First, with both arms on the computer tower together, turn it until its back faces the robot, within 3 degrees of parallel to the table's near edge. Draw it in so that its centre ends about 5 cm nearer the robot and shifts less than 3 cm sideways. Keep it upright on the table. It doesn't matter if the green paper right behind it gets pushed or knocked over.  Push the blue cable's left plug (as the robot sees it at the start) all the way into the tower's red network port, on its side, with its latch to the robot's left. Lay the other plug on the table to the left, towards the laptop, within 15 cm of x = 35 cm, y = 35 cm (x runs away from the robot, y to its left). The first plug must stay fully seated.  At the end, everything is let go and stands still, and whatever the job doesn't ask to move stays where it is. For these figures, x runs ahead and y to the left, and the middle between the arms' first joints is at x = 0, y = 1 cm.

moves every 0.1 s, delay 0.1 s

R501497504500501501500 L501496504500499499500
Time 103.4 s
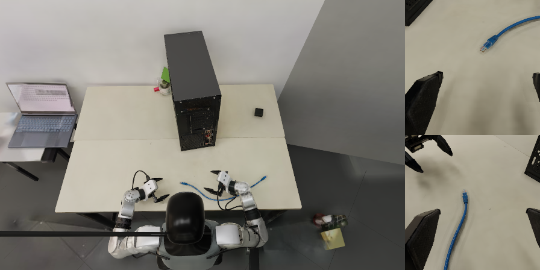C559 R510765347413534537539501592082e559753286 L461775343577546545547506412082e423753277

R502495508501503501500 L503493508501499498500
R504488516502506502500 L506484518502497496500
R506483523503508503500 L509476525503496494500
R508479528503510504500 L510473529503495493495
R509480530502510504500 L511472529503495492495
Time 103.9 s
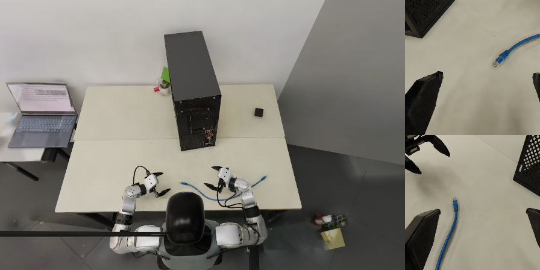C559 R510761352415531543545500589082e559753289 L462769350576542549551507414081e423754281

R508482526502509504500 L509476525502495493500
R508482526502509504500 L508477526501495493500
R509481527502510504500 L509476527502495493500
R508482526502510503500 L509477526502495494500
R509482526502510503500 L509477526502495494500
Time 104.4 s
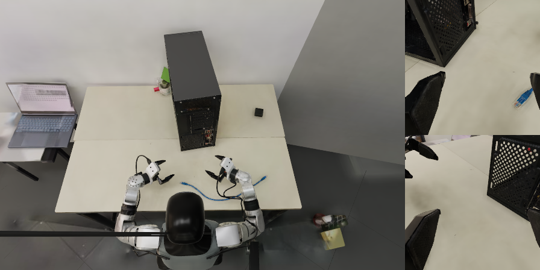C559 R513753364420524555556499583082e557752296 L466758362576532556558506419077e426754292

R509481527503510504500 L509475528502495494500
R508481526503509504500 L509476526502496494500
R508482526502509504500 L508476527502495494494
R509480527502510503500 L509475528502495493494
R509482525502509503500 L509476526502496494500
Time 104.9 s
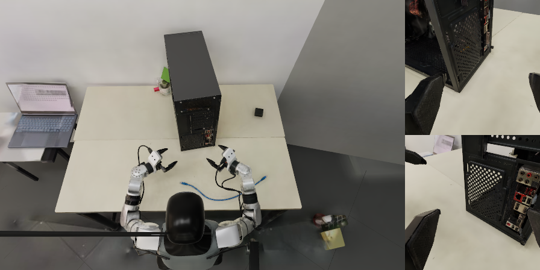C559 R516744376427518567568500574082e554750304 L470746375574522564565504424072e431752303

R509482526503509503500 L509476527502496494500
R509482526503509503500 L509475527503495494500
R509482526503509502500 L509476526503496494500
R507488517502507501500 L505485517502497497500
R506490514502506501500 L504486514502497498500
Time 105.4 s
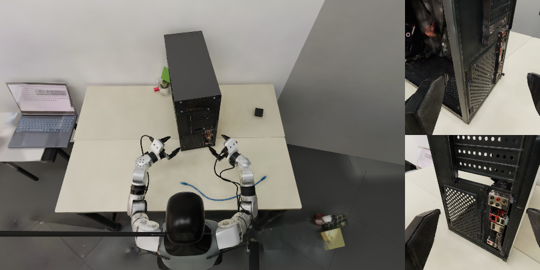C559 R518738386435512575575501566082e551747310 L473738385571514569570500428072e436748312

R504489513502505501500 L505485513503498498500
R504488513503505501500 L507483513503498498500
R504489511502504500500 L505486512503498498500
R504490510502503500500 L505487509503499499500
R503491508502503500500 L504488507503499499500
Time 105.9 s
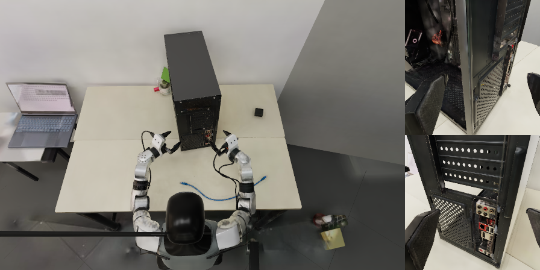C559 R519735390438510578579503562082e550746313 L474735390569511571572498431072e438746315

R503493507502503499500 L504488507503499499500
R502491506503503499500 L505487507503500499500
R502490507503502500500 L504486507503500499500
R501491507503502500500 L504487506503500499500
R501492505 L504489504
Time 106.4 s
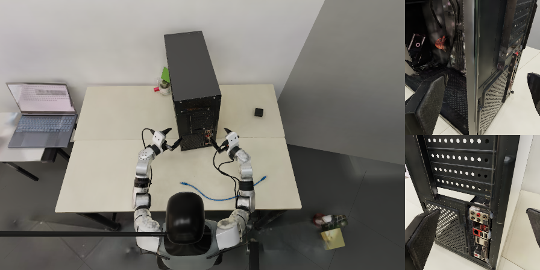C559 R520734392441509580581503559082e549745314 L474733392568509573573498432072e440744317

R500493503 L503490502
R500494502 L503491501
R500494502 L503490501503500501500
R499494501 L503490501
R499494501 L503491500
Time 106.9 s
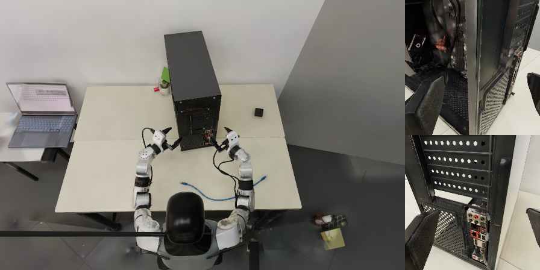C559 R520734393442509581581503558082e549745315 L474732393568509573573497432072e440744317

R499493501 L504491500
R499493501 L504490500503501500500
R499494501 L503491500
R499494501 L504491500
R499493501 L504491500
R499493501 L503491500
R499494501 L503491500
R499494501 L503491500
R499494501 L503491500
R499494501 L503491500
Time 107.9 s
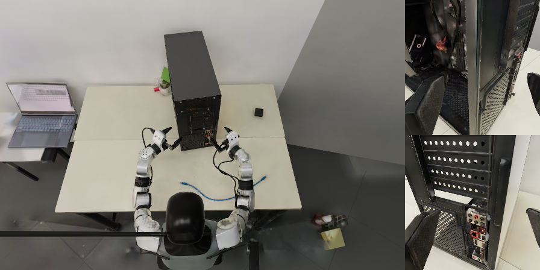C559 R520734393442509581581503558082e548745315 L474732393568508573573498432072e440744317

R499494501 L503493500
R499495501 L502495500
R499496500 L502497500
R499498500 L501498500
L501498500
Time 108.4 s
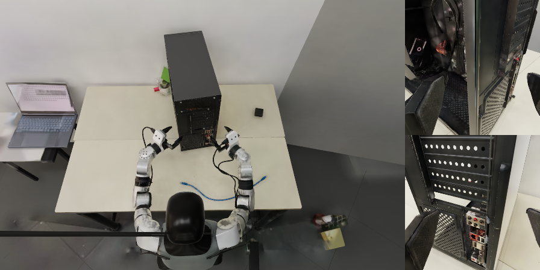C559 R520732393442508581581501558082e548744315 L475731393568507573573499432072e441743318

L501498500
L501498500
L501498500
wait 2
R498493504 L505499504
R497487508 L510499508
R495479515 L515501514
R495477520 L517504518
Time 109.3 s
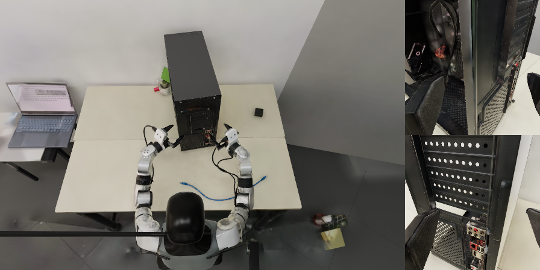C559 R519728395441506581581500559082e547742318 L477729395569506573573499431072e442742319

R497486515497501499500 L511505513
R498489515496501499500 L507506509499499501491
R496485517497500499500 L506505507499500501491
R494484516 L506503506499500501490
R495494511 L503503504499500501494
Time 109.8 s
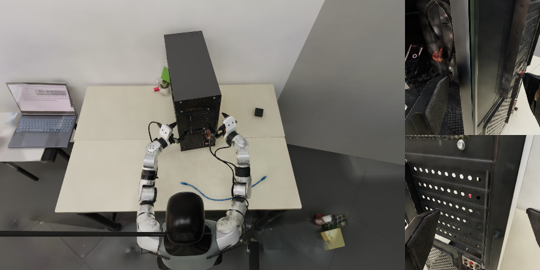C559 R516716403442506581581500558082e543731325 L482729400568506573573499432062e446739322

R493501506 L502503501
R491499504 L502501500
R493499502 L502501500
R494499502 L502501500
R495500500 L502501500500501501460
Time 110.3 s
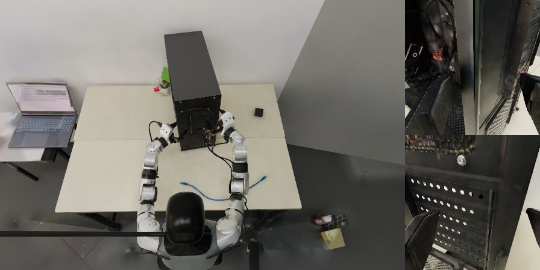C559 R513715405442508581581501558082e540727327 L482730401568507573573499432058e447738323

R494500499500499500500 L502501499500501501460
R492499498500497501500 L503501499500501501460
R490500497499496501500 L506500496500503500464
R486499496499494502500 L507500495500504500464
R482498494500493502500 L509499494500505499464
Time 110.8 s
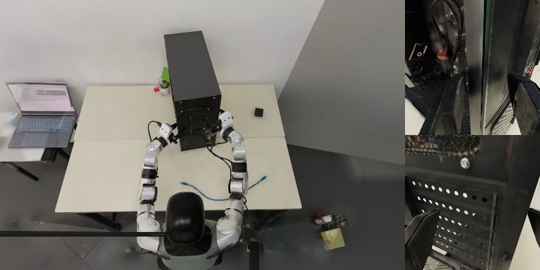C559 R512715405442507581581501558082e540727327 L481730402566507575575500434037e447738323

R483498494500493502500 L509500494500505499490
R480497493500492502500 L510499493500506499490
R477497491500491502500 L511499493500506499490
R475496490500489503500 L512498492500507499490
R475496491500489503500 L512498492500507499490
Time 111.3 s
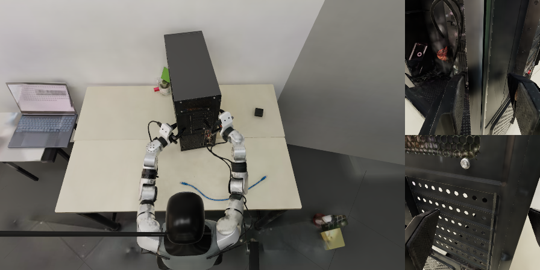C559 R512715405442508581582501558082e540727327 L481730402566507575575500434037e447738323

R473496489500488503500 L513498491500508499490
R470495488500487503500 L514498490500509498490
R469495488501487503500 L514497490500509498490
R469495488501487504500 L514497490500509498490
R470494488501487504500 L514497490500508498490
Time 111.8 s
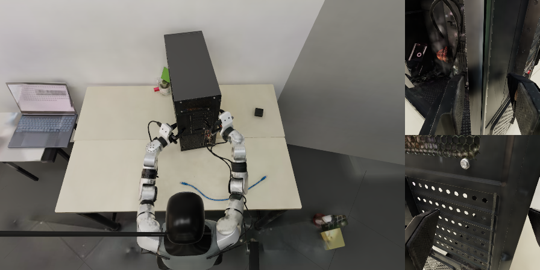C559 R512715405442508581581501558082e540727327 L481730402566507575575500434036e447738323

R470494488501487504500 L514497490500508498490
R470494488501487503500 L514497490500508498490
R470494488501487503500 L514497490500508498490
R470494488501487503500 L514497490500508498490
R470494488501487503500 L514497490500508498490
R470494488501487503500 L514497490500508498490
R466493486501485504500 L515497490500509498490
R462492484501484504500 L516497490500509498490
R459491482501482505500 L517497489500509498490
R455490480501480505500 L518496489500509498490
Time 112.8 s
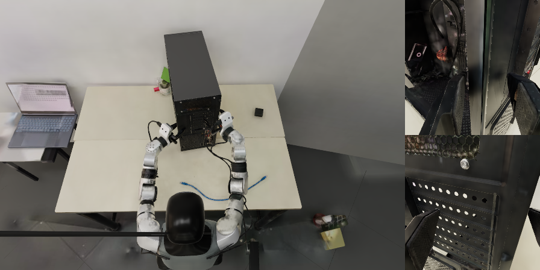C559 R512714405442507581582502558082e540727327 L481730402567507574575500433036e447737323

R452489478502478506500 L519496489500509498490
R448488476502477506500 L519495489500509498490
R448488476502477506500 L519495489501509498490
R448488475502477506500 L518495488501510498490
R448488474502477506500 L517495488501510498490
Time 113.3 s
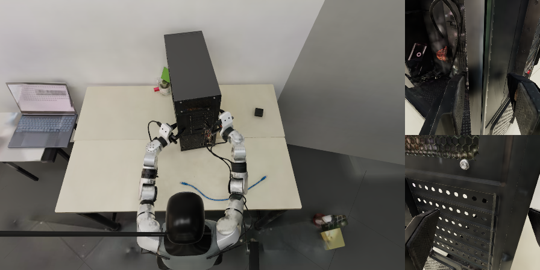C559 R512714405442507581582502558082e540727327 L481730402566507574575500433036e447737323

R447488473502477506500 L517495487501510498490
R447488473502477505500 L516495487501510497490
R446488472501477505500 L515495486501510497490
R445489471501477505500 L515495486500510497490
R444489470502477506500 L514495485500510498490
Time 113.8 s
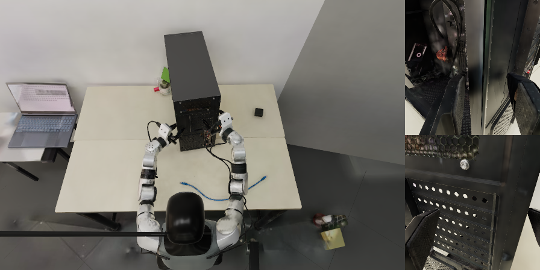C559 R512714404443507582582502557082e540728327 L480730401567507574574500433036e446738322

R443489469502477506500 L514495484500511498490
R443489468501477506500 L513495484501511497490
R442489468501477505500 L513495484501511497490
R442489467501477505500 L513495484501511497490
R442490467501477505500 L513495484500511497490
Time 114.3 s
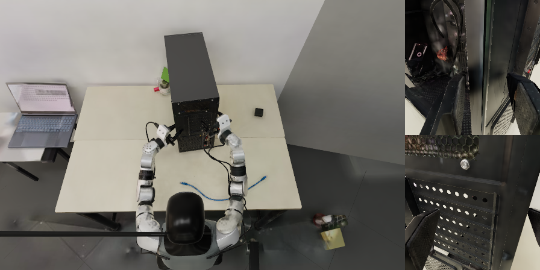C559 R510714402444507583583502556082e540731326 L478730399568507573573500431036e444739322

R441490466501476506500 L513495484500511497490
R441490466501476506500 L513495483501511497490
R441490466501475506500 L513495483501511497490
R440490466501475505500 L513494483501511497490
R440491466501475505500 L513494483500511497490
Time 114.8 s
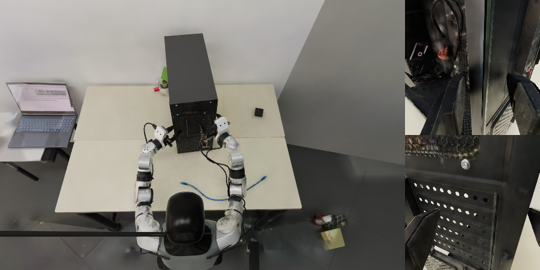C559 R508714399446507584584503554082e540734325 L476730397570507571572500430035e442739320

R440491465501475505500 L513495483500512497490
R440491465501475505500 L513495483501512497490
R440491465501475505500 L513494483501512497490
R440491464501475505500 L513494483501512497490
R439492464501475505500 L513494483501512497490
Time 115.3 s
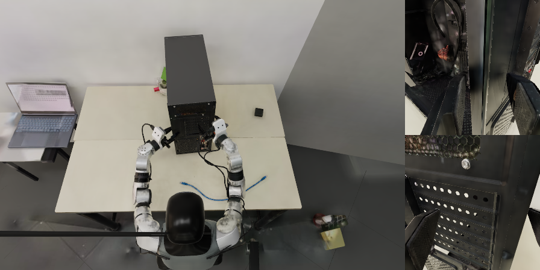C559 R506714397448508585585502552082e539735325 L474730396571508570570500429035e440740320

R439492464501474505500 L513494483501512497490
R439492464501474505500 L513494483501512497490
R439492463501474505500 L513495482501512497490
R439492463501474505500 L513494482501512497490
R439492463501474504500 L513494482501512497490
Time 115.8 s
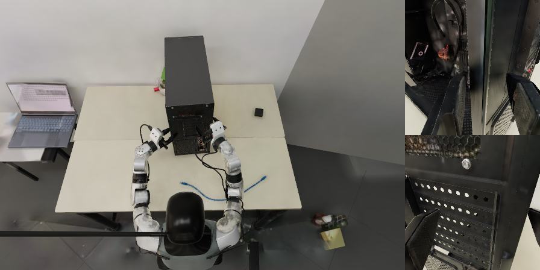C559 R504714394450507586587502550082e537737325 L472730394572508569569500428034e439740319

R438493463501473504500 L513494482501512497490
R438493462501473504500 L513494482501512497490
R438493462501473504500 L513494482501512497490
R437493462500473504500 L513494482501512497490
R437493462500473504500 L513494482501512497490
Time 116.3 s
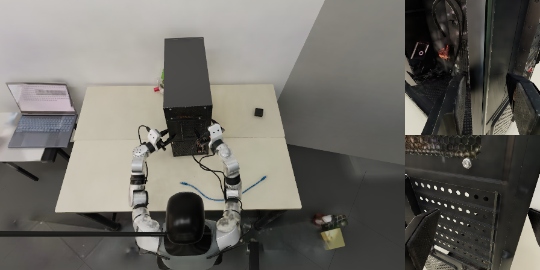C559 R503714392452507587587502548082e536739324 L470730392573508568568500427034e437741318

R437493462500473504500 L513494482501513497490
R437493462501472503500 L513494482501513497490
R437494462501472503500 L513494482501513497490
R438494463501472503500 L514494483501512496490
R438493463501472503500 L514494483501512496490
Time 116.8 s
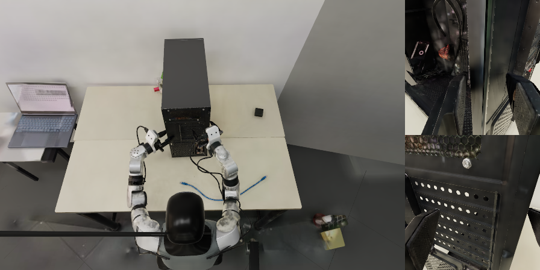C559 R501714390453508588588502547082e534740324 L468730391574508566567500425034e436741317

R440494465501471504500 L515494484501512497490
R440494466501471504500 L516494485501512497490
R441493467501471504500 L517494485501511497490
R441493467501471504500 L517494485501511497490
R441493467501471504500 L517494485501511497490
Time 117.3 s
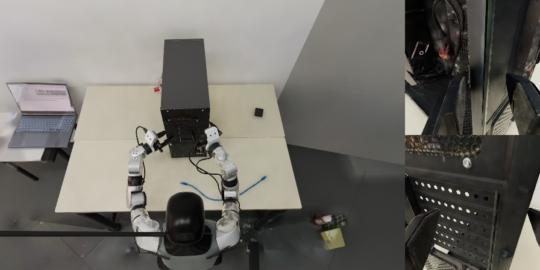C559 R501714389454508588589501546082e534740324 L468730390575508566566500425034e435741317

R441493467501471504500 L517494486501511497490
R441493467501471504500 L517494486501511497490
R441493467501471504500 L517494486501511497490
R448494470501474503500 L516495487501510497490
R454495473500476503500 L514495489501509497490
R468496479500482502500 L510496492501507498490
R482497486500487501500 L507497495500505498490
R484498488501489501500 L506497496500505499490
R497499495501495501500 L503498498500503499514
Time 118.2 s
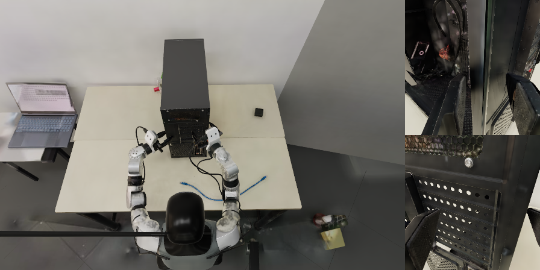C559 R501714388451508587587502549082e534740324 L468730390575508566566500425034e435741317

R509500500500500501500 L500499501500501500500
R514502494 L499499500500500500523
R518504489499502500500 L495501501499498500513
R513513477499500499492 L489501494499499500507
R506519468498497499492 L483501488
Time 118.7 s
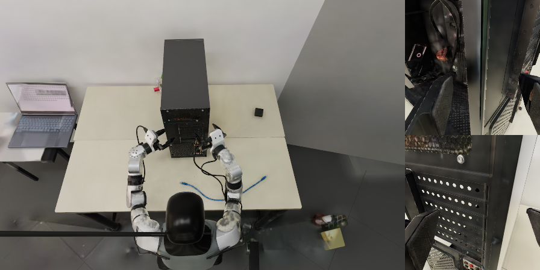C559 R505715384451507587587501549079e538743321 L468729390576508565565500424058e435740316

R502516473499496499495 L485499488
R496519476498493498490 L483496485
R492528477497490497490 L478496482
R491532477496489496494e520515476 L475496480
R488531477497488496490e521513474 L476494480500502499500
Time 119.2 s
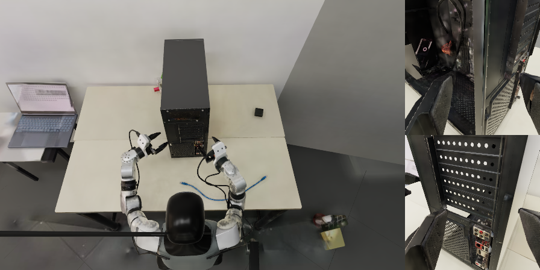C559 R506724374445511583583500555066e541749315 L460729384575509565566500424058e430742312

R484532477497486497491 L474494479500503498500
R484535478497486498494 L472495480500503498500
R485534478497486497490 L472495479500503498500
R488535479498487496490 L471493480501503498500
R488535480497487496494 L470494480
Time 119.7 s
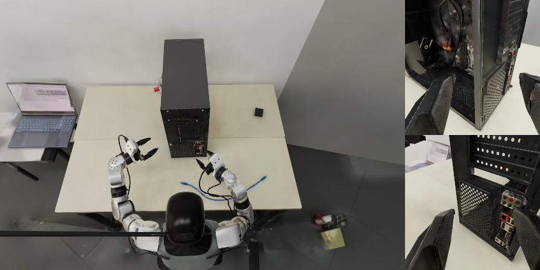C559 R501739365431517571572499570051e549755303 L450727375578508562562500422058e424741306

R489536480497487496490 L470495481500502498500
R489537480497487496491 L471495481500502499500
R490538480497488496494 L472495482499502498500
R490538479497488496491 L478497486
R490538479496487495492 L483498489499501498500
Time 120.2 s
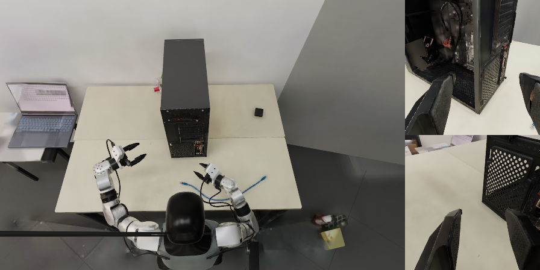C559 R497753356420523556557498582038e552757294 L439725368580508559559500419058e419738301

R491538479496487495495 L487498491
R489539482496487495500 L490499494e493493492
R488539485496488496500 L493500496e493493492
R489535488496489496500 L496501498
R489530492496491497500 L497502500
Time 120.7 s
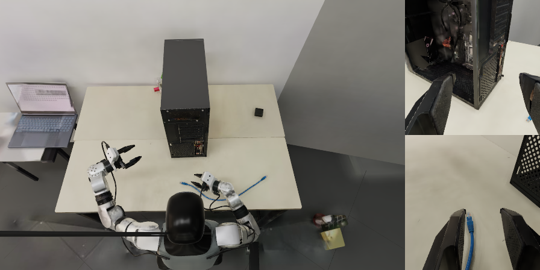C559 R491769348413531538539499592032e552758292 L435724365581507558558500418058e417736299

R490525496496492497500 L496502500
R491521498497493498500 L496501499
R493518498497495498500 L496500499
R495515497497496498500 L496500499
R496512497497497499500 L496501499
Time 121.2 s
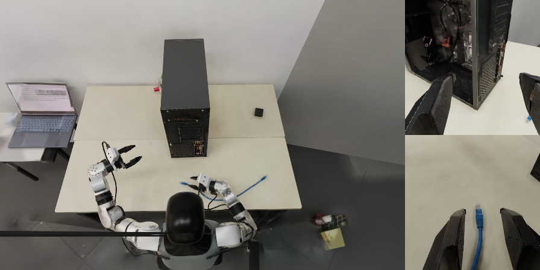C559 R488776348411535529531499595032e550758294 L435724365581507558558500418058e417735299

R497511498497497499500 L496501499
R496510498498497499500 L496501499e495494494
R496510498498497499500 L496501499e495493494
R496510498498497499500 L496501499
R498508498 L497502500
